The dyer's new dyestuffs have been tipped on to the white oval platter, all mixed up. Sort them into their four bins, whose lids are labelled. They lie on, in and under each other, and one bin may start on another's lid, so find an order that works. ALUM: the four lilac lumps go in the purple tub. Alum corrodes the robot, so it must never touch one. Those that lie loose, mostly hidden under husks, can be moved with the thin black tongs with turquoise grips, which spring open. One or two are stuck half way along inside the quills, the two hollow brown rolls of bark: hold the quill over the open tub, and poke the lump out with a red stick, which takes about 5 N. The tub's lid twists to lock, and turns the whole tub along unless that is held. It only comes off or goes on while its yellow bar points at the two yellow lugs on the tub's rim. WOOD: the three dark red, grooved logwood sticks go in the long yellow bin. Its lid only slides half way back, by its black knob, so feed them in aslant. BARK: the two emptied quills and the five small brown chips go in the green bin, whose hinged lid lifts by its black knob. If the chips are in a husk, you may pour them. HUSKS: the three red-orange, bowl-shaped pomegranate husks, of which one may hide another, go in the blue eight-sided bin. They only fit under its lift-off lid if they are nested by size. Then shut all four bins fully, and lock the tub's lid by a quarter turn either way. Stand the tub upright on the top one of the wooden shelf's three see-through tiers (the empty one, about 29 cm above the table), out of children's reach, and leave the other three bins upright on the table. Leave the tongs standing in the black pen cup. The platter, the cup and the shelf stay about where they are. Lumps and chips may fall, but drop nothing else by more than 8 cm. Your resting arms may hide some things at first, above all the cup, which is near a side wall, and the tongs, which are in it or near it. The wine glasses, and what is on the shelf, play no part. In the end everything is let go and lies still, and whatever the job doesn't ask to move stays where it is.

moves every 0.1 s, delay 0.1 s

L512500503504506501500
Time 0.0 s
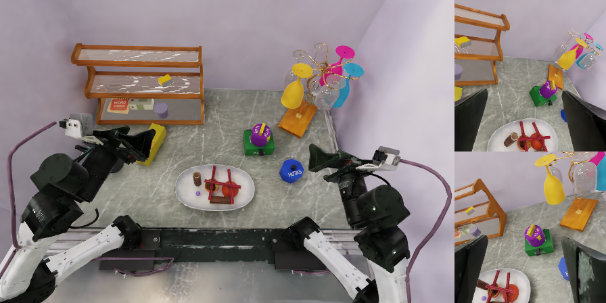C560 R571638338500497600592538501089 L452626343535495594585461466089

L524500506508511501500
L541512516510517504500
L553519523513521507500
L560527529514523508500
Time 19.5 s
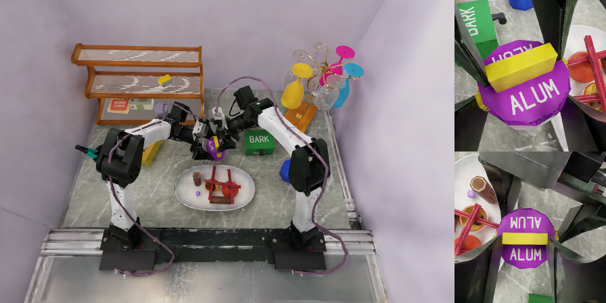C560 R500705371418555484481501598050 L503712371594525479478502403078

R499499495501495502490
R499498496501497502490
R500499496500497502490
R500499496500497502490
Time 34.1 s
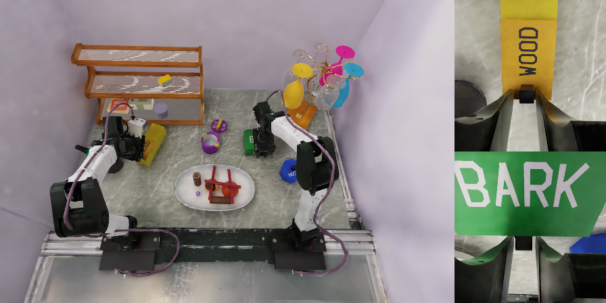C560 R545735377503598518600496505020 L427723376518583554595501468020

R500500499499500500483 L499500499500500500486
R500500499499500500483 L499500499500500500486
R501500499499500500483 L499500499500500500486
R502491500501500499490 L501500503500499501490
R502482500503500498490 L501499507
R502466505508500498490 L504498518501498501490
R503450511513500498490 L506496528502496501490
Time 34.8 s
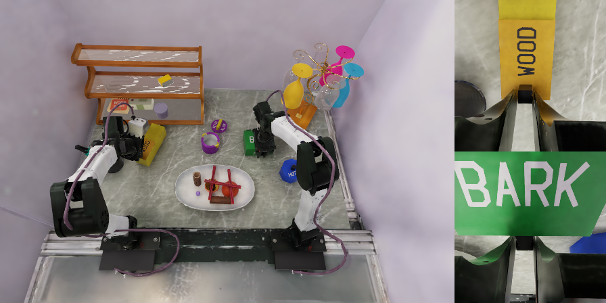C560 R545734377503598518600496505018 L428723377518583553594501467016

R503443518516500498490 L508496536502496501490
R503443523517500498490 L509496539502495501490
R504450530518500498490 L509497538501495500490
R505455534517500498490 L510497538501496500490
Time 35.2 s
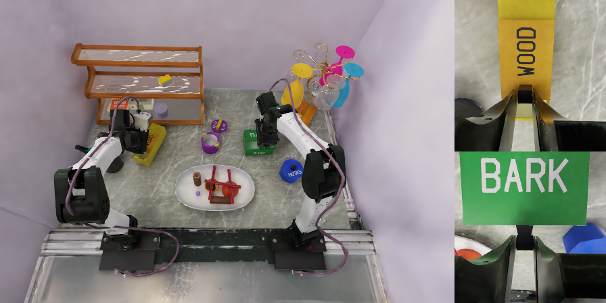C560 R545717383502594533600497504018 L431723387517582554594503467016

R503463543518500498490 L510498534500496499490
R501467552519499498490 L510499531499496499490
R501471557520499499490 L508500522499497499490
R501477561519499499490 L506500515499497499490
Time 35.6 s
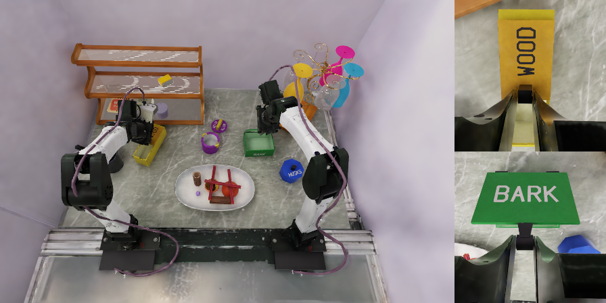C560 R544707392501589546600497504018 L434723395517582554594503466016

R501483560518500499490 L503500507
R500485560518500499490 L501499505499498499490
R500490553516500499490 L500499503499498499516
R500493547515500500490 L500500502499499499516
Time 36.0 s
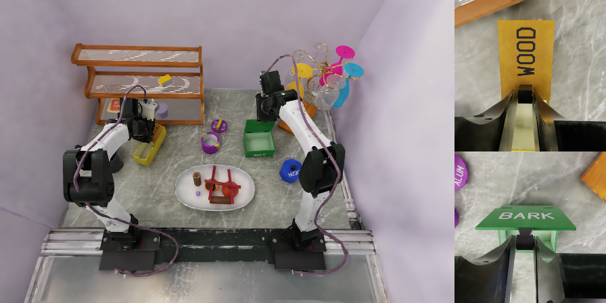C560 R543704404499583555600498504018 L435723396517582554594503466016

R499495539513500500490 L500500500499499499514
R498496534511500500490 L500500500499499499500
R498497527509500500490 L500492494497499499500
R497498522507500500490 L500484487495500498500
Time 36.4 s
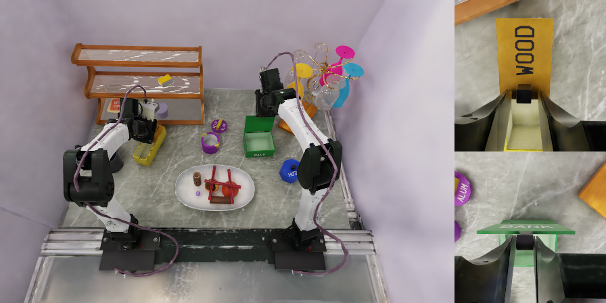C560 R542704410499580560600498504018 L435724396517583553594502466030

R497498516506500500490 L512465476495509497500
R498498513505500500490 L525447468496517495500
R498499513504500500517 L539426465502526494500
R498499513504500500517 L550414465506532493500
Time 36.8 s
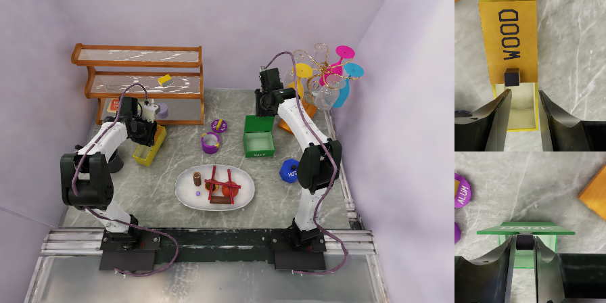C560 R542704410499580560600498504018 L438718389523586545591497459030

R498499512504500500516 L557420461508537492500
R498500511504500500500 L560431458508540492500
R499492505503501500500 L564450454508543492500
R501485499501501499500 L568461453509546492500
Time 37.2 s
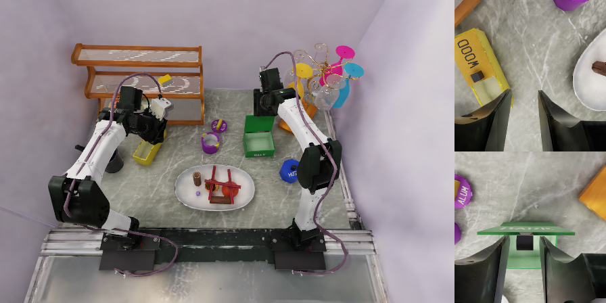C560 R542704411499580560600498504033 L456696377545580540570496429030

R505474486500503500500 L570482452509547492500
R510463474500505500500 L570497452509547491500
R522472448496509500500 L570514460511544491500
R532478427494511500500 L570528469513542490500
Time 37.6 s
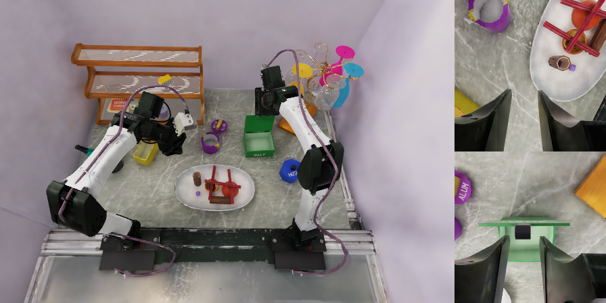C560 R544699407500581559600498502033 L477693360564575518530497405030

R539486412492513500500 L565541476513537490500
R541491409490513500500 L560550480511533490500
R539495413489514501500 L547552481506526492500
R538500414488515501500 L537546482503521494500
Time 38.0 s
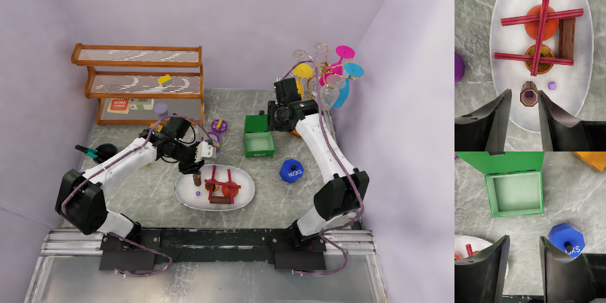C560 R553691382504584555600499494033 L493709345569572494491500400030

R535509416486517503500 L524525490502513495500
R532515417485518504500 L514511496502507496500
R530529435484520506500 L506498504502501497500
R527542450484521508500 L502494508502498498500
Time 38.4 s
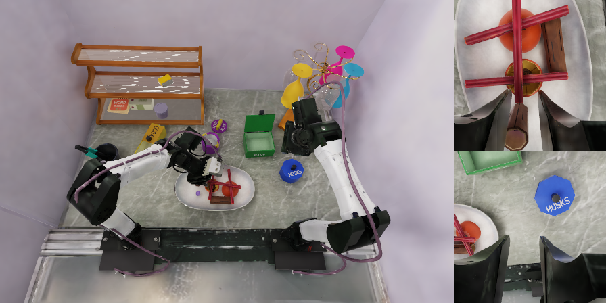C560 R563691358509588546598500480033 L499719340568571484478500403030

R525559493486520508500 L500493508501497499500
R522569529488518507500 L499492508501497499500
R518565545490514505500 L499492507501497499500
R514558546492510504500 L500492507501497499500
